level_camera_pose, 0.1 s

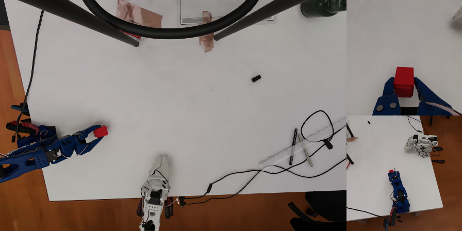R -251 696 -253, 65 75 12, 21 -3 -98, 31. Camera 751, 0 96 -27, 100 0 0
R437674187565575512521497402031

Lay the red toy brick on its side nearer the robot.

R438674183570571509514498401000
